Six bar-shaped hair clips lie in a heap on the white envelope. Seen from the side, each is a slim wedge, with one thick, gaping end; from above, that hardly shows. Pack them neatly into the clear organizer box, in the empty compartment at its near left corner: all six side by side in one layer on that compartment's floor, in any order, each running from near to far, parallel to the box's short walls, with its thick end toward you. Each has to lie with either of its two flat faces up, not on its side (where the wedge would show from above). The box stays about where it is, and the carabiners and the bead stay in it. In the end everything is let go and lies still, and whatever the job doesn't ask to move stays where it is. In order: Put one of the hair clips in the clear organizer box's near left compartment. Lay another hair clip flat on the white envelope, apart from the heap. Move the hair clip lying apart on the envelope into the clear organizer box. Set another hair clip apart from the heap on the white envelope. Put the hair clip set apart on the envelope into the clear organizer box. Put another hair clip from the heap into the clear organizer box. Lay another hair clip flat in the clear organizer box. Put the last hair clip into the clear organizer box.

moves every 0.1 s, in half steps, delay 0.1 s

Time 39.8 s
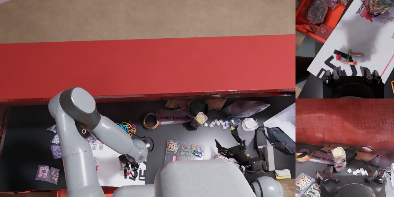C567 R588766314472554579595502532090e610702164 L476807283484599493452498588059e435668315

L495500493
hold
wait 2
L498512496
L497526495
L495530496
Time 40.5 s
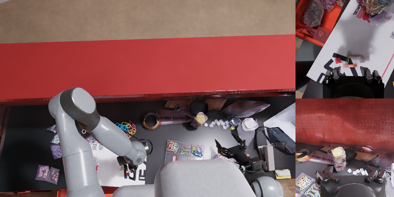C567 R588766314472554579595502532090e610702164 L475808282484599494455498589059e435669315

L497526500
L499520502
L500516500e491520498
L500510500e491516498
L502508501
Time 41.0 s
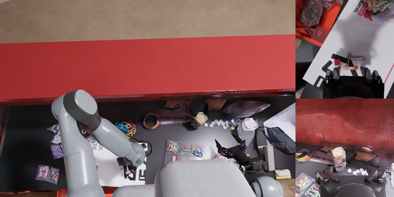C567 R588766314472554579595502532090e610702164 L474814282484598493455499589059e435674316

L503504502
hold
L502500501498500499477
L502500501498500499477
L502500504501500498483
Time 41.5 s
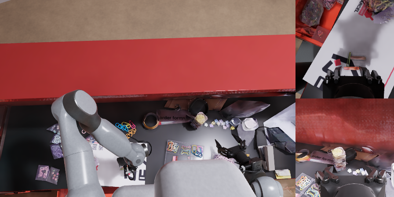C567 R588766314472554579595502532090e610702164 L474814281484598493455499589048e434675316

L502500501501500498493
L502500501500500500493
L500500500500500500493
L500482500
L500464500
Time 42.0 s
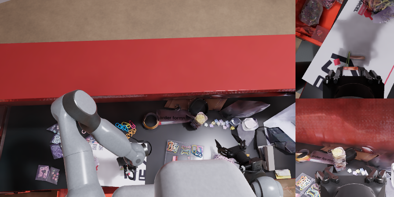C567 R588766314472554579595502532090e610702164 L474814282484599493455499589043e434674315

L514448501500484500490
L530440501499466502490
L552458508500444500490
L565480511500428500490
L567494515499422502490e472546496
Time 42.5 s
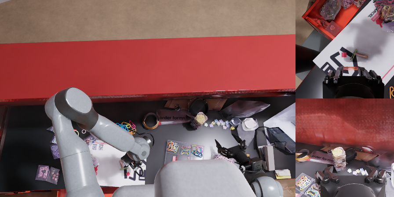C567 R588766314472554579595502532090e610702164 L481803283486598487429499570043e432669314

L569496516499422502504e465560493
L570498512498422499490
L570496512498422499493
L567498512497422500493
L567500512497422500493e473568486
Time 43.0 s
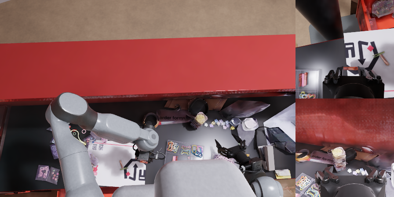C567 R588766314472554579595502532090e610702164 L498802287497598479400498506043e427680313

L565500511498422499490e468576482
L567502505495420496490
L569502506495422496490
L567504509497422498490
L566506507497422498490
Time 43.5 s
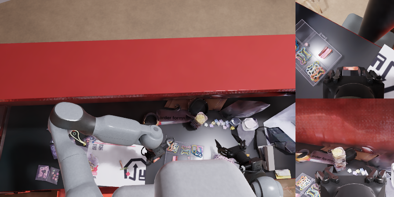C567 R588766314472554579595502532090e610702164 L513802291513597481422498438043e423694310

L567506505497422498490e565446537
L566508504497426498490e605384560
L554512525505418504490e622376561
L530524529505428507504e593428538
L515532527505442509500e565468521
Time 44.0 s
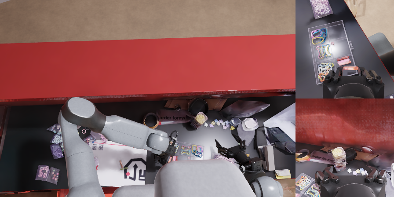C567 R588766314472554579595502532090e610702164 L529803291527596488467497406043e433691314

L499524517504470508490e534492509
L498508503500494503490
hold
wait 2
L504514501
L509528502
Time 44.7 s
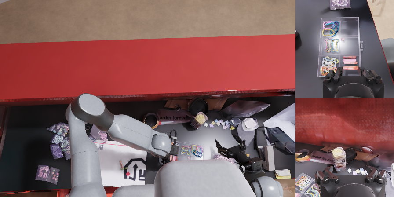C567 R588766314472554579595502532090e610702164 L530806293525597495486498401043e441688317

L507532498e536496506
L504530498e538488507
L499522504
L496520505
L501512498
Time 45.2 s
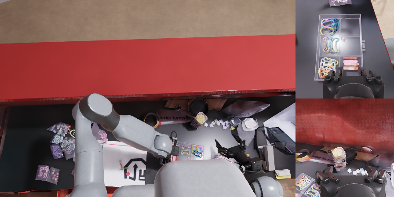C567 R588766314472554579595502532090e610702164 L531812293525597494486498401043e446688318

L502508497e518494504
L504504498501502498514e516490502
L500502503503502500507
hold
hold
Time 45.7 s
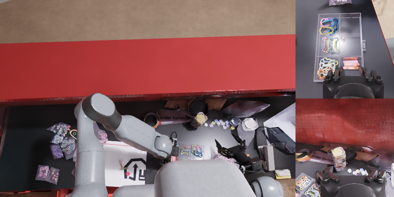C567 R588766314472554579595502532090e610702164 L531814293525597495486499401050e448687318

hold
hold
L498482499
L498462499
L471448495498516493510
L442444490497532488510
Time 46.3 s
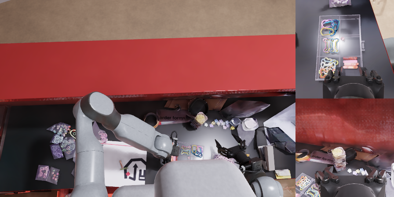C567 R588766314472554579595502532090e610702164 L530809293526596494483498401051e446683318

L393464487494546485507
L375480478491560480500
L354498481488562483500e393466461
L358502482487560484500e399490461
L365512487484558485500
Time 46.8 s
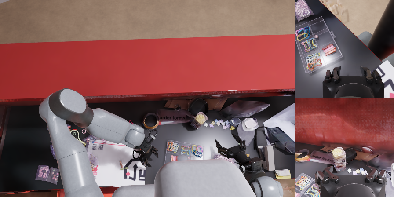C567 R588766314472554579595502532090e610702164 L504802288534590471437498422059e427668312

L365516490483560486500
L366524496482558491500
L368528493482556494500e466550488
L404524496487542494500e467550487
L443516498491524495500
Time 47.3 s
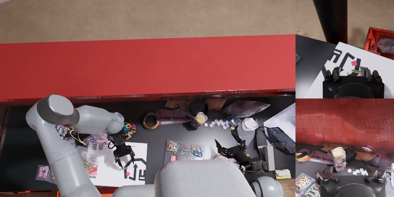C567 R588766314472554579595502532090e610702164 L472807284519579441406497466059e417672308

L478506503497512498500
L493504502
hold
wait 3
L502512494
L504524488
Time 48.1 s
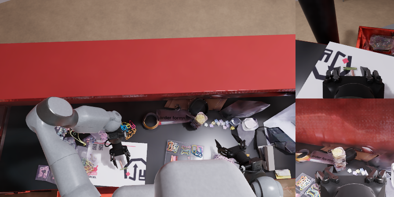C567 R588766314472554579595502532090e610702164 L468809283515577438403498474059e415676308

L504528488
L503524492
L502518497e489528494
L501514498e486526492
L502510501
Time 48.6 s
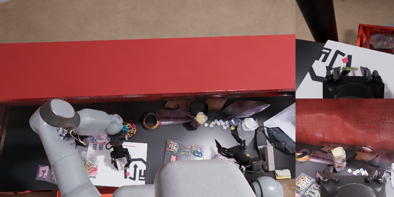C567 R588766314472554579595502532090e610702164 L468814281515577438403498475059e415681308

L500508503
L500504503
hold
L502500501499500502477
L502500501499500502477e494510495
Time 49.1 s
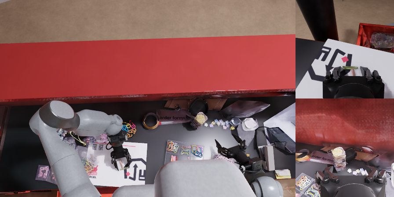C567 R588766314472554579595502532090e610702164 L468815281515577438403498474056e414683307

L500502500500500500483e489508494
L500502500500498500493
L500502500500500500493
L500502500500500500493
L497482500
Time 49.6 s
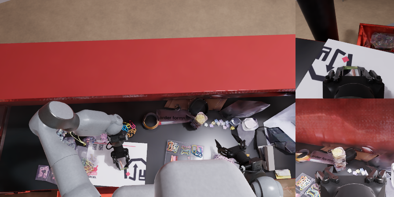C567 R588766314472554579595502532090e610702164 L469815281515577437403498474043e414683307

L497462500
L518446504510516503490
L535440504519534505490e514456508
L565454505530554501504e541472522
L578476511538566497500
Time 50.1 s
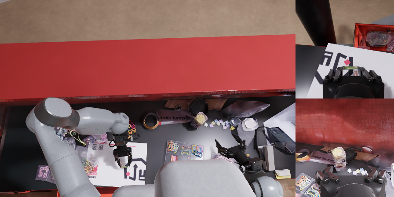C567 R588766314472554579595502532090e610702164 L472806283503584445401497490043e416676308

L586482504537572491490
L582486506540572488490
L579488506538570484504e545524518
L580488505535570479500e525540510
L583494502531566474490
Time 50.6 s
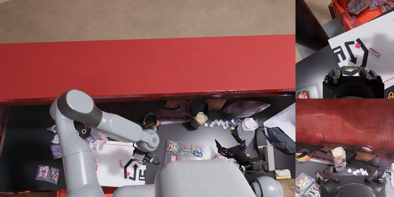C567 R588766314472554579595502532090e610702164 L493803286489598484414498551043e433675315

L580496502528568471490
L577498505523568467504e482540494
L572502506522568466500e460544489
L573504507515564461490
L572504509511566460490
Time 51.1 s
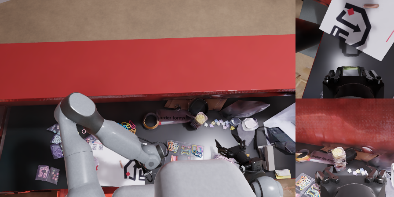C567 R588766314472554579595502532090e610702164 L514802287519598507462501592043e432682315

L562508518509562463504
L563510527504558462500
L543516529503540474490e492508497
L522522530503520487490e492524497
L516512515501506493504
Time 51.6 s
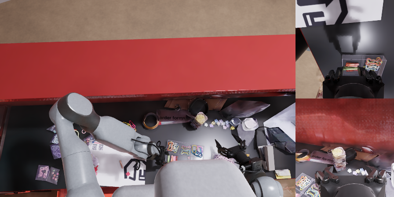C567 R588766314472554579595502532090e610702164 L526805288548588492512502599043e430681314

L509502515
L507498508502498497490
L507498508
L505498507501498498504
L504498508
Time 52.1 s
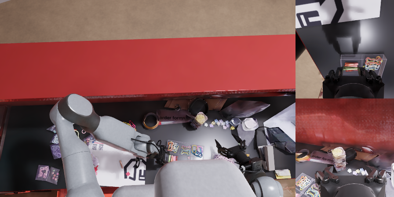C567 R588766314472554579595502532090e610702164 L527806289549587491515502599043e429683314

L504498508501498498490
L503498505
L503500502500498500504
hold
L500500500500500500490
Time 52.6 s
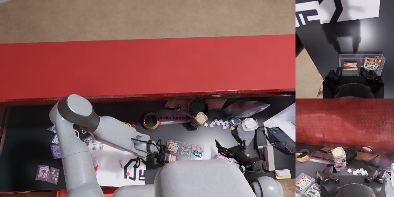C567 R588766314472554579595502532090e610702164 L528806290550586492513501599043e429683314

hold
L500510500500498500504
L502520501
L502528501500498500490
L500528500e494534495
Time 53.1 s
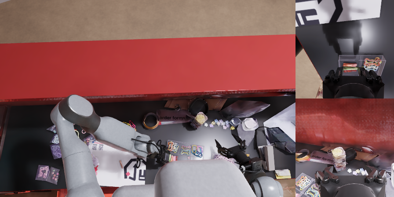C567 R588766314472554579595502532090e610702164 L528808290550586493512501599043e429685314

L498524499500500500504e488534493
L500518500
L502512501500498500490
L503508500
L501504498500500500514
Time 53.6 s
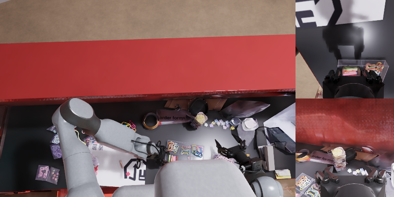C567 R588766314472554579595502532090e610702164 L528813290550586493512501599043e428691313

L501500498500500500507e495508496
L501500498e494508498
hold
hold
hold
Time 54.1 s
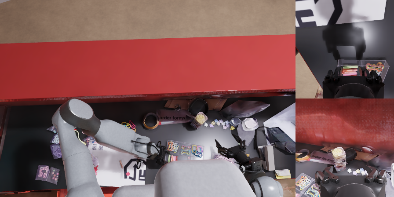C567 R588766314472554579595502532090e610702164 L528813290550586493512501599050e428691313

L500482500
L500462500
L471448498501494508510
L442444493504486518510
L407458485503478528507
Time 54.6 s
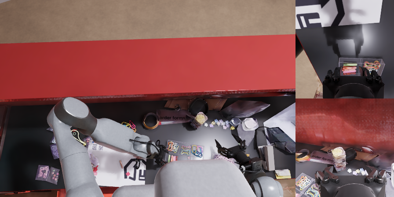C567 R588766314472554579595502532090e610702164 L524806290546589496508501600054e425686312

L387474479501474534500
L375488478497472536500
L374494479496472538500e485460493
L371504482495472539500e502458501
L369510485495474539500
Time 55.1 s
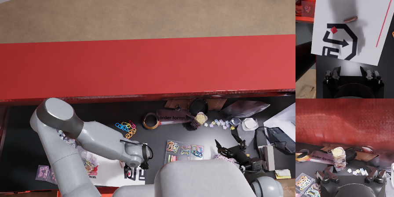C567 R588766314472554579595502532090e610702164 L495802287515599503482500598058e416678308

L373518484491474537500
L377522484490474535500e510478503
L408518494492480527500e528470512
L438512504496486518500
L469506504498494509500
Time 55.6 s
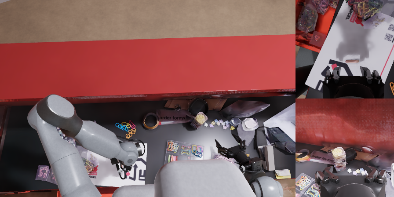C567 R588766314472554579595502532090e610702164 L468806283486599495462499592058e417672309

L490502503e512492504
Le512492504
hold
hold
hold
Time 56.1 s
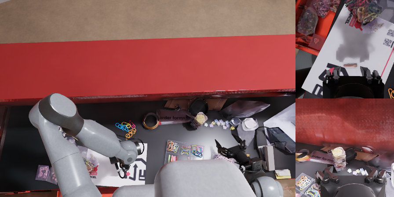C567 R588766314472554579595502532090e610702164 L466807284484598494460499592058e420671310

hold
L496514499
L494526498
L494530495e539500518
L497526498e555490523
L495518503
L495514503
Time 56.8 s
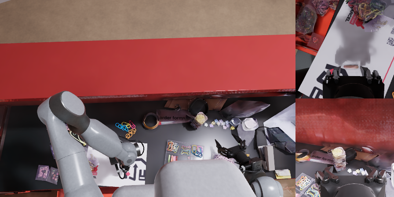C567 R588766314472554579595502532090e610702164 L465812283484599494460499592058e426672312

L500510500e527496508
L500508500e530490511
L499502502
L497502500
L500500500501500498477
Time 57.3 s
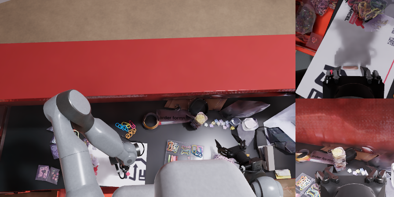C567 R588766314472554579595502532090e610702164 L465814283484598494460499592058e430671314

L500500500501500498477
L499500502500500500483
L499500502502500501493
L499500502502500501493
L501500498500500500493
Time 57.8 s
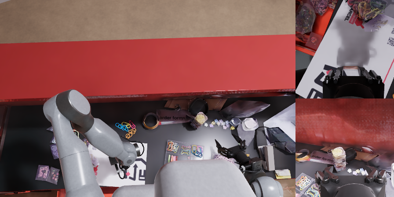C567 R588766314472554579595502532090e610702164 L465814284484599495460498592043e430671314

L501482498
L501462498
L517446501500482500490
L534440502500464500490e497450490
L557458509501442498504e497478495
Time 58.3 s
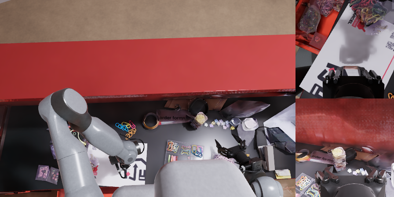C567 R588766314472554579595502532090e610702164 L466807283484598492451499587043e428666313

L570480512501428498500
L576492514500422500500
L574494516500420500490
L574494516501422498490e470554496
L573496514500422500504e462564493
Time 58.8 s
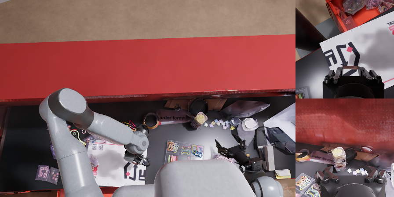C567 R588766314472554579595502532090e610702164 L483802287492598484407498537043e428668313

L575498508498420499500
L575498511498420499490
L572498509498420499490
L571500510498420499504e479574488
L573502507498422499500e480584484
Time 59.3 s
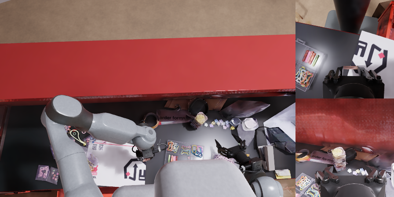C567 R588766314472554579595502532090e610702164 L501802291505598482406499465043e422682311

L573504504497420498500
L576502504498420496490
L570504505498420499490
L570504502497424498504
L559510526503414505500e647374560
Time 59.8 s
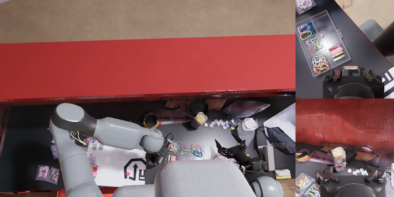C567 R588766314472554579595502532090e610702164 L518802291519597486447498415043e424695310

L536522531505422509500e613426538
L523528529505436509500e584466523
L507522521504464508500e548486510
L498508506502492504500
hold
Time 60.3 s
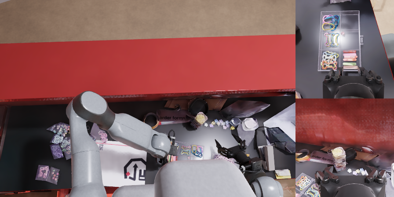C567 R588766314472554579595502532090e610702164 L525806294520598496486499401043e442683317

hold
L501500496
L501500496
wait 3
L500506497501502506500
L501512498501504511500
L504516501501502508500e558478507
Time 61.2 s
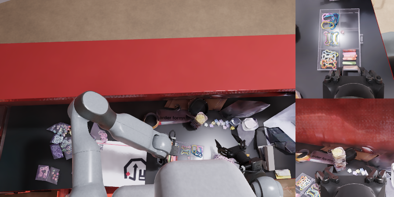C567 R588766314472554579595502532090e610702164 L525807293517598496486498401043e444683318

L498518509502500507490e549478506
L494520511
L499520507502500501504
L499520504
L500516503e517498501
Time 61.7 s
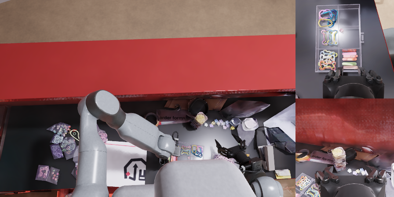C567 R588766314472554579595502532090e610702164 L525811294513599496485498401043e453681319

L500512503500500500490e520494501
L501510506
L501508506502500501504
L503506502
L503504502
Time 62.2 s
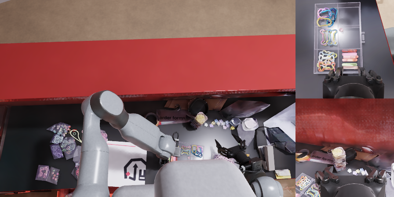C567 R588766314472554579595502532090e610702164 L526813294513599496485498401043e456681319

L503502502
L502500501501498498514
L502500501501498498507
hold
hold
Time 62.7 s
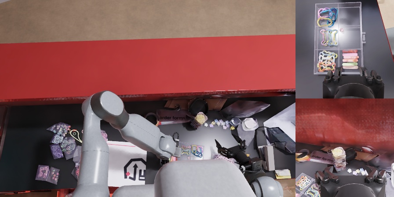C567 R588766314472554579595502532090e610702164 L526814294513599497485499401050e456681319

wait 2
L502480501
L500460500
L507430508500502500521
L511412509500502500521
L517420511501500498515
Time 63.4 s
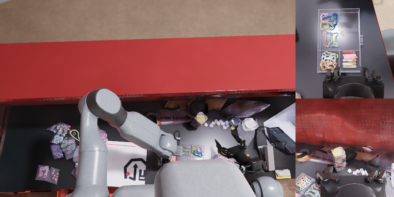C567 R588766314472554579595502532090e610702164 L527804294513599496485498401061e455675319

L513440506e513434493
L506470505e519454495
L501490508
L497502500
hold
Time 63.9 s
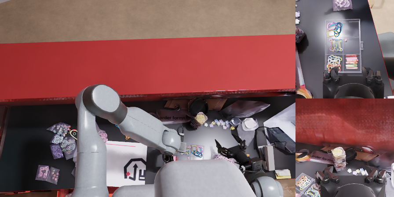C567 R588766314472554579595502532090e610702164 L529794295514599497486499401070e455665318

hold
hold
hold
hold
hold
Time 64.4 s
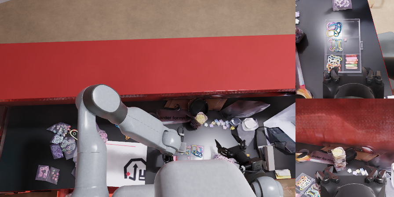C567 R588766314472554579595502532090e610702164 L529794295514599497485499401070e456665318

hold
hold
hold
hold
hold
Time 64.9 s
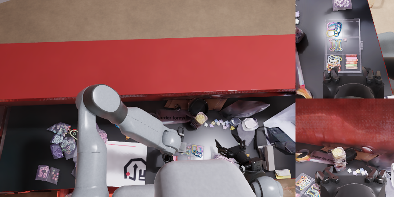C567 R588766314472554579595502532090e610702164 L529794295514599497485499401070e456665318

hold
hold
hold
hold
hold
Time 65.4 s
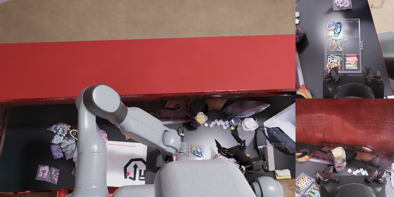C567 R588766314472554579595502532090e610702164 L529794295514599497485499401070e456665318

done
